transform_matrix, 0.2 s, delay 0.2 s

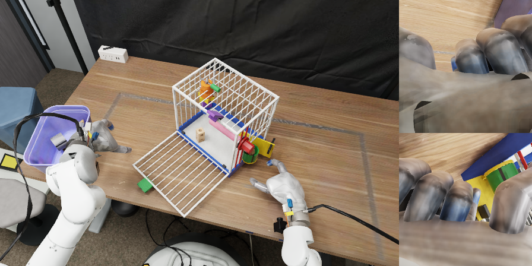R 499 -158 65, 43 73 -53, -82 57 11, 76, tips -55 -127 219, -61 -222 220, -19 -163 137, 1 -168 131, 22 -172 125. L 454 311 178, 26 -22 -94, 61 79 -2, 92, tips -53 115 213, -58 226 214, -11 152 137, 10 155 132, 31 158 127. Camera 35 -43 880, 58 12 -80, 21 -98 0
right matrix: -0.381 -0.816 0.435 0.499 -0.388 0.568 0.726 -0.158 -0.840 0.108 -0.532 0.065; gripper: 0.076; thumb: -0.055 -0.127 0.219; index: -0.061 -0.222 0.220; middle: -0.019 -0.163 0.137; ring: 0.001 -0.168 0.131; little: 0.022 -0.172 0.125
left matrix: -0.749 0.610 0.260 0.454 0.569 0.792 -0.220 0.311 -0.340 -0.017 -0.940 0.178; gripper: 0.092; thumb: -0.053 0.115 0.213; index: -0.058 0.226 0.214; middle: -0.011 0.152 0.137; ring: 0.010 0.155 0.132; little: 0.031 0.158 0.127

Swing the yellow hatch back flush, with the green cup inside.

right matrix: -0.497 -0.828 0.260 0.554 -0.320 0.453 0.832 -0.191 -0.806 0.331 -0.491 0.078; gripper: 0.084; thumb: -0.056 -0.125 0.218; index: -0.063 -0.224 0.219
left matrix: -0.748 0.610 0.261 0.454 0.569 0.792 -0.219 0.311 -0.340 -0.015 -0.940 0.178; gripper: 0.095; thumb: -0.053 0.115 0.214; index: -0.058 0.225 0.215
